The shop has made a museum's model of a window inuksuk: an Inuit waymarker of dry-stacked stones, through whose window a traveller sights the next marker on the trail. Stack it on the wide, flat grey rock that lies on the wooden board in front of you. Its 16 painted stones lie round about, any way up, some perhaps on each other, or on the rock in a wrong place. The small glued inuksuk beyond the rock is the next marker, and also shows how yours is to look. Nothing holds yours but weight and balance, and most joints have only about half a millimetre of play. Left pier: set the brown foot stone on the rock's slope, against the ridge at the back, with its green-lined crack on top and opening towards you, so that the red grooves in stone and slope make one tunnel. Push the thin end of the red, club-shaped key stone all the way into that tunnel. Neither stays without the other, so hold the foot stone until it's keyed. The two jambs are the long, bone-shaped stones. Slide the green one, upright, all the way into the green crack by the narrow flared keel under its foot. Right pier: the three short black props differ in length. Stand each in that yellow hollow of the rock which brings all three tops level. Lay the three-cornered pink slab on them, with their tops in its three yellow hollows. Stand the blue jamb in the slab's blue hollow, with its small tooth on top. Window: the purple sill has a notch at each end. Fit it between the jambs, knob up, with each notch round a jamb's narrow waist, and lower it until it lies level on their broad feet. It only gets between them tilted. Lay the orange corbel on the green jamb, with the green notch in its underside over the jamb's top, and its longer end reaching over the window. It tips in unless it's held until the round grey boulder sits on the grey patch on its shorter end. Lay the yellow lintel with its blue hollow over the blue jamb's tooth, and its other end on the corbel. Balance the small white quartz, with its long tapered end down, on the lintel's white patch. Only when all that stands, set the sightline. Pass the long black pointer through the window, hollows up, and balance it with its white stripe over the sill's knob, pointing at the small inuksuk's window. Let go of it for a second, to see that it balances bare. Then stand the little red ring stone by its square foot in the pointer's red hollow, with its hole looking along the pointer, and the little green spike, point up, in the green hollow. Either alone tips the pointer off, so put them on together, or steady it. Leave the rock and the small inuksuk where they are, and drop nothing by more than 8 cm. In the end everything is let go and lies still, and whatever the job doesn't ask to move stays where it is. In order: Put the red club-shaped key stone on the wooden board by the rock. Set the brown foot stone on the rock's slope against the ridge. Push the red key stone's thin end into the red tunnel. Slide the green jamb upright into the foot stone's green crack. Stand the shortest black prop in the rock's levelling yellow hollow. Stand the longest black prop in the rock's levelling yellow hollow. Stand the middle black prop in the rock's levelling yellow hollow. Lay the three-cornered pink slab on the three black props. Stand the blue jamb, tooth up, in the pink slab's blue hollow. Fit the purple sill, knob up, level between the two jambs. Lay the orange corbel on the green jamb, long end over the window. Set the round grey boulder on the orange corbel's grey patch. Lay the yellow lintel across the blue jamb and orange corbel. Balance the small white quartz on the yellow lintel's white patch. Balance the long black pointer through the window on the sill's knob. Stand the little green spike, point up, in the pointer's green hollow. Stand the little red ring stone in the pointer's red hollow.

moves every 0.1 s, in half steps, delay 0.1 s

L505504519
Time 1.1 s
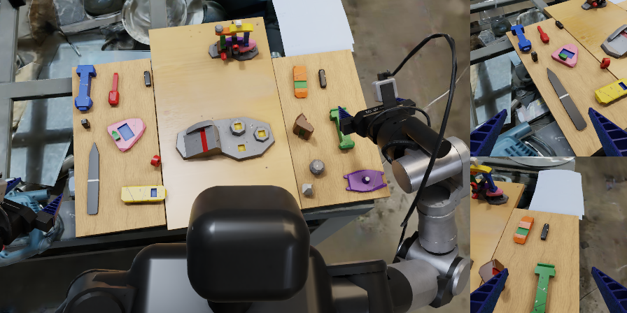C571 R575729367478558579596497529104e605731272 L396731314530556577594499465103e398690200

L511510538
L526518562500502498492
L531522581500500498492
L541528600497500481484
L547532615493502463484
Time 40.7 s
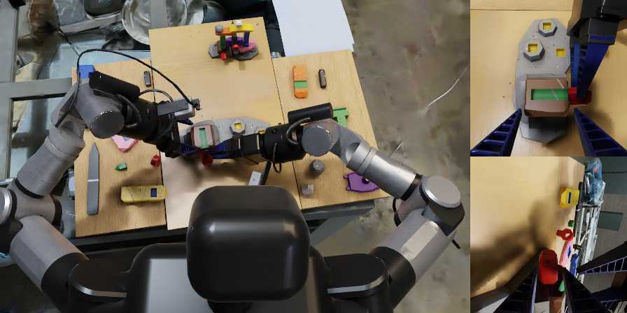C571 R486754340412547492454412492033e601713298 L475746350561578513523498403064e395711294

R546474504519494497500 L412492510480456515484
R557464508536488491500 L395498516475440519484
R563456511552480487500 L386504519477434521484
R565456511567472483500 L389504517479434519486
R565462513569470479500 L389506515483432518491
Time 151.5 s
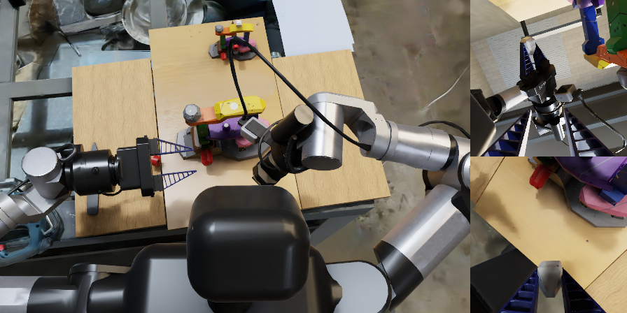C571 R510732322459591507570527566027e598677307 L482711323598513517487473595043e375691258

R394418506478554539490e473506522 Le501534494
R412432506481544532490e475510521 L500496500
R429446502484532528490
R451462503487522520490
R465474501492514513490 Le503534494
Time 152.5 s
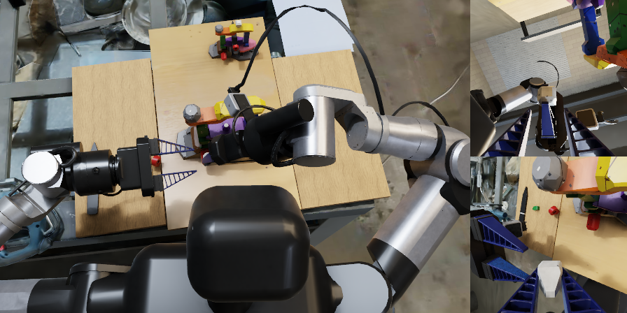C571 R487715323437577512577558527027e593677311 L482711323598513517487473595043e376699258

L518502502
L536506505502502498500
L542506504
L540504505
L528502502
L518500500
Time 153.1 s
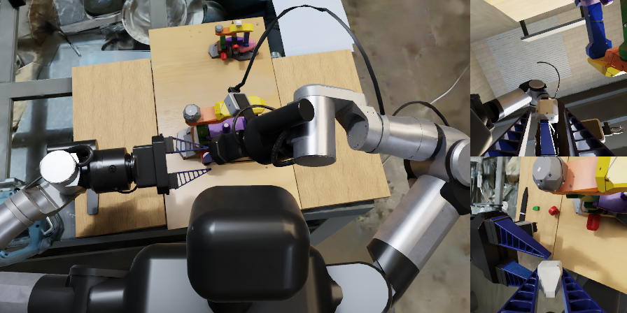C571 R487715323437577512576558527027e593677311 L490713324598512517487472595043e377702263

L510500501500500500492
L504500501500500500492
L502500500500500500484
L500500500500500500484
L500500500500500500484
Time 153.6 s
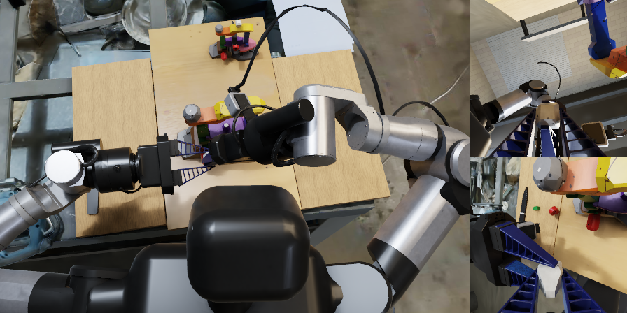C571 R487715323437577512576558527027e593677311 L492713324598512517487472595029e378702264

L500500500500500500484
L500500500500500500492
L500500500500500500492
L500500500500500500492
hold
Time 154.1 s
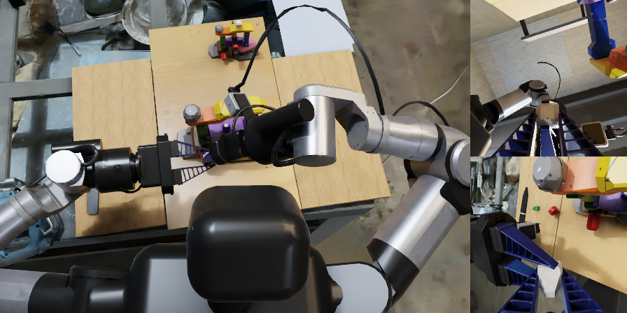C571 R487715323437577512576558527027e593677311 L492713324598512517487472595027e378702264

hold
hold
R500500500500500500515
R500500500500500500515
R500500500500500500510
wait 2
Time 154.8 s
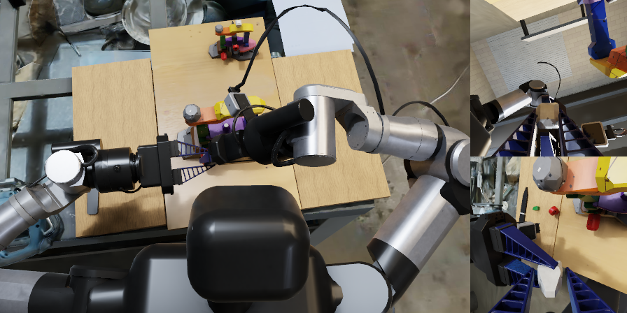C571 R487715323437577512576558527040e593677311 L492713324598512517487472595027e378702264

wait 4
R514482498
R529464496
R533456496
R533456494
R539470477489514509500 L503494505512502504490
R544482462478530515500 L505486509523502507490
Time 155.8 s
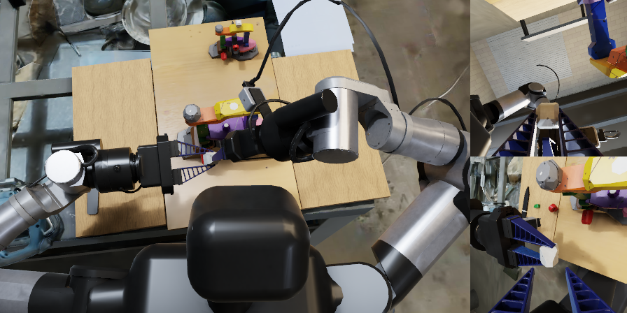C571 R495705321435575512576561522040e601672301 L492713325598513516488469594027e378702266

R549502450467542522500 L505476519543506514490
R551510449460548527500 L509470525558510518490
R554520459454550526500e570456332 L510466530568512521490
R552520473450550527500e508366295 L512466530572514522490
R554522489448548529500 L512468532574516522490
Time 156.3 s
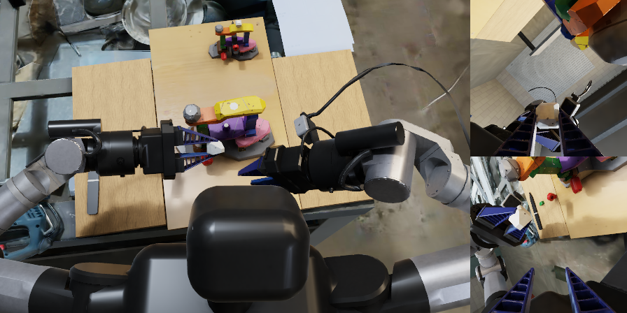C571 R506705310425565514561575475040e617667273 L494707330597520516503429570027e379700273

R563524513439560534500e468412364 L512470532574518522490
R569520530434564537500e486472409 L512472532572520522490
R566518533436558538500e512526445 L514474532572520522490
R555516538441544534500 L514478532572522522490
R549512543441538536500 L514480530570524522490
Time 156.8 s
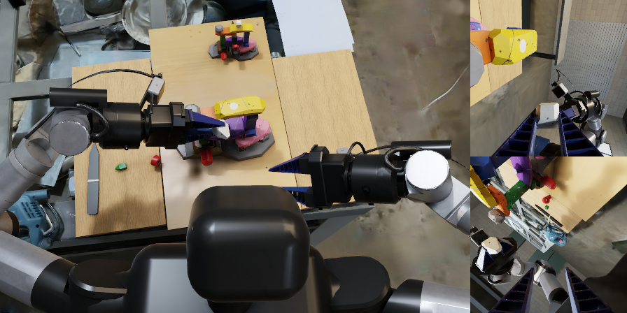C571 R521709314415548520512555417040e616657249 L497700338594531516531405499027e385698286

R540510548452530530500 L512484532568524521490
R532510545463522523500 L512486532570526522490
R521506537473514517500 L514490532568528521490
R516506530480510511500 L514492530568528521490
R508502515491506507500 L512496530566530521490
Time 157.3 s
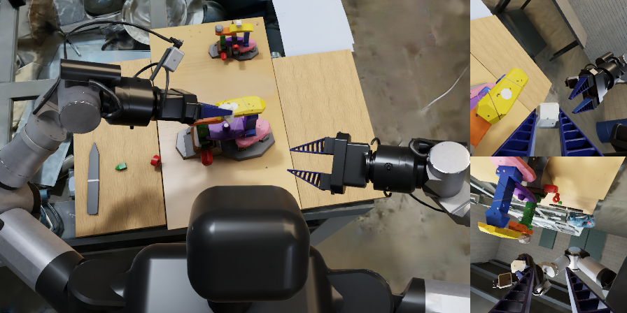C571 R529711324410538522488526404040e620667252 L500698345591539516540431440027e393698297

R501502504 L512498530565532523490e541502540
L514502532564532521490e541504536
L514502530562534519490
L511512526550526517490
L510516517537520513490
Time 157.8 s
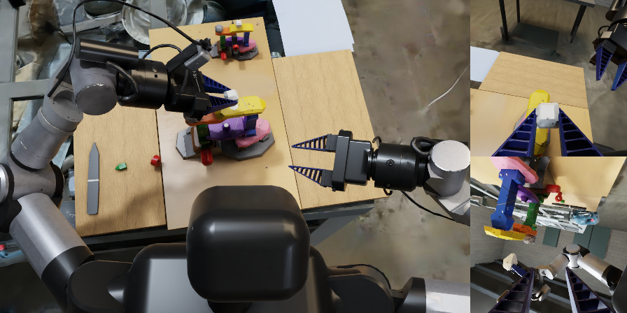C571 R529711325410537523485524404040e621668253 L503700354586548516523491403027e402698306

L505524509521512509490
L503530506510506503490
L502520502
L500508498
hold
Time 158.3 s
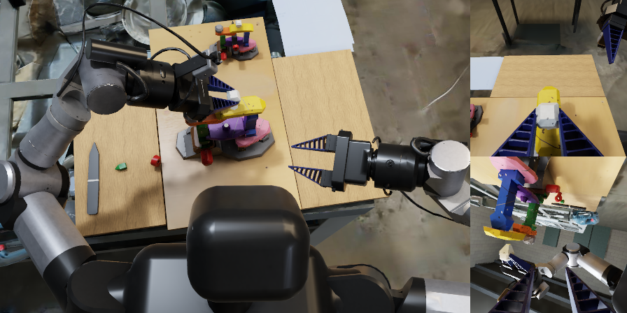C571 R529711325410537523485524404040e621668253 L504705355585550515516502401027e404699307

hold
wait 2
L500504502
L500510502498500502490
L500514500
L502514498
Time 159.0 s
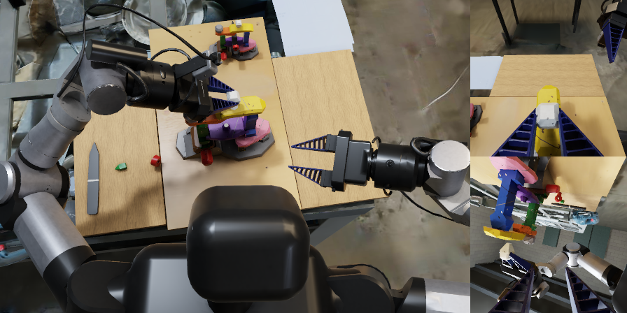C571 R529711325410537523485524404040e621668253 L503706355585551515517502401027e403700306

L502512498
L502510498
L502506500
L502506500
L502506500
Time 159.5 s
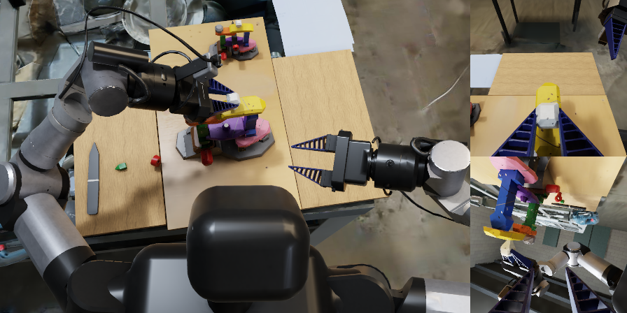C571 R529711325410537523485524404040e621668253 L503708355585551515517501401027e403701306

L502504500
hold
hold
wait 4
L500500500498500500514
L500500500498500500512
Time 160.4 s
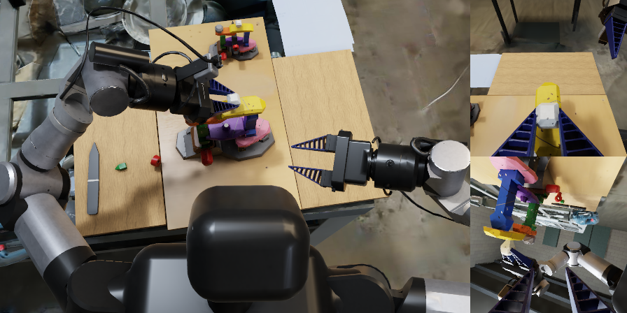C571 R529711325410537523485524404040e621668253 L504708355585551515516501401030e403701306

L500500498500500500508
hold
hold
hold
hold
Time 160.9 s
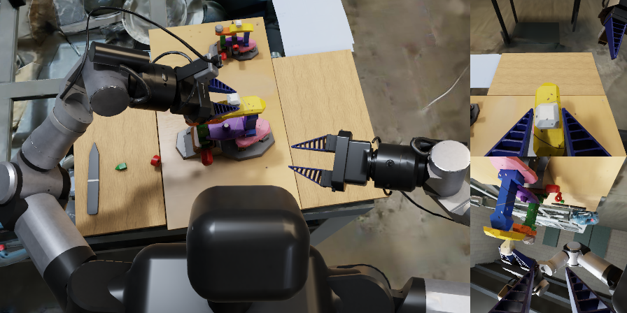C571 R529711325410537523485524404040e621668253 L504708355585551514516501401037e403701306

hold
L486492498
L472484496
L466482495
L468482496
L449480491495496503500
L427478488491488505500
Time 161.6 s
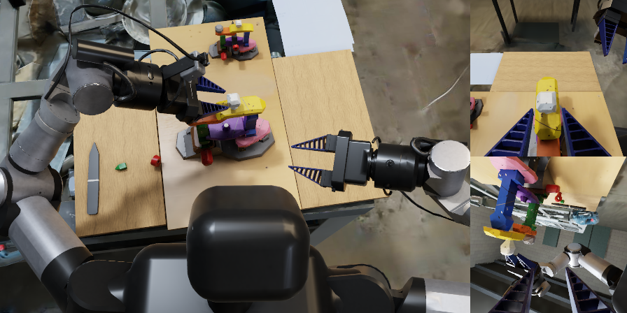C571 R529711325410537523485524404040e621668253 L497704353585551514517500401037e399698302

L398482482483476508500
L379490473474470511500
L371500472472464512500
L369508470470462514500
L369520466469458518500e457460417
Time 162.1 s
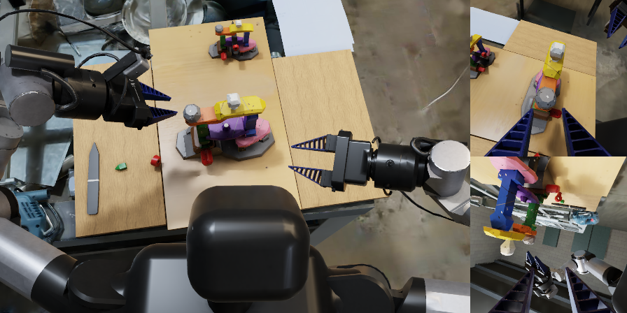C571 R529711325410537523485524404040e621668253 L468701347575562523542482411037e385689287

L371526466469454518500e465458416
L378542461469452520500
L380554459466450524500
L391572457466450528500
L399584458468448528500
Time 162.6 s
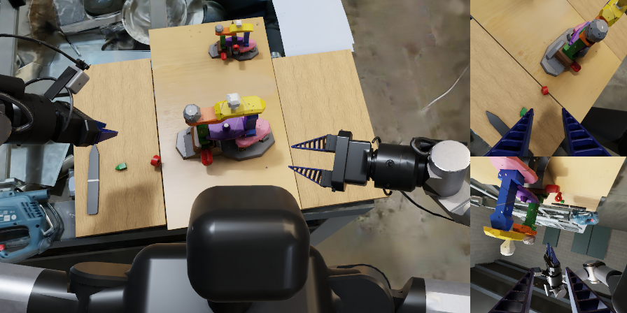C571 R529711325410537523485524404040e621668253 L435712338549582530580472446037e377679266

L417598454472450530500
L432606454474452531500
L449612457478458529507
L461616460480460530507e505458493
L478598467483474522505e512432504
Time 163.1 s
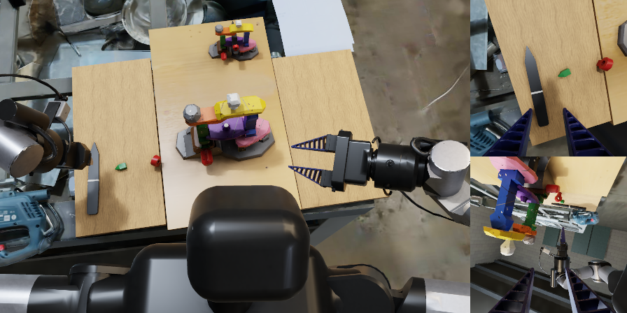C571 R529711325410537523485524404040e621668253 L415739328511597523599490495042e376679260

L487578474488484516500
L494556487495490509500
L495540493495496505500
L497522495e526446518
L491508495e501498504
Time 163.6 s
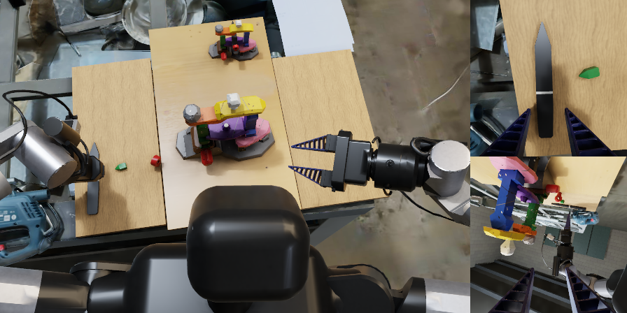C571 R529711325410537523485524404040e621668253 L413754325498599517600500507045e383659264

hold
hold
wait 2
L499520504
L499540508
L495546505
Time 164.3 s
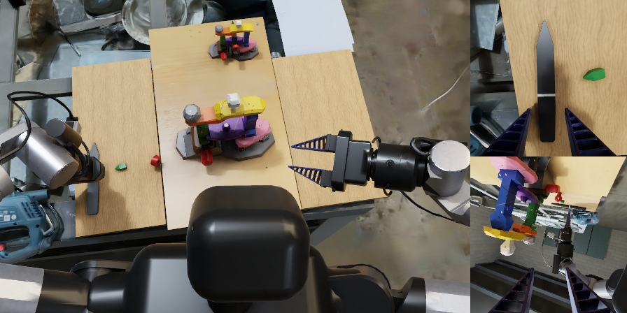C571 R529711325410537523485524404040e621668253 L413758325498599517600500507045e384657266

L497544506
L497532504
L498520502
L500508502502502500492
L500502502502502500492
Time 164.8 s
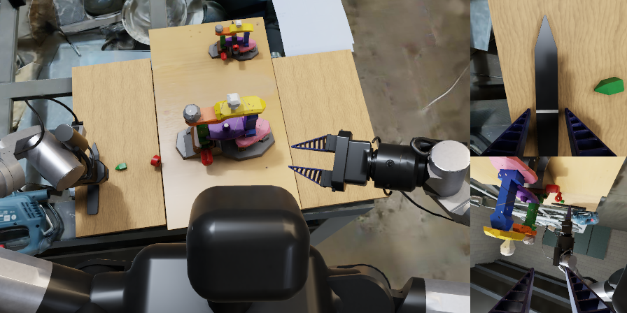C571 R529711325410537523485524404040e621668253 L412766327498599517600501507043e389653274

L500500498500500500484
L500500498500500500484
L500500498500500500484
L500500498500500500484
L500500498500500500492
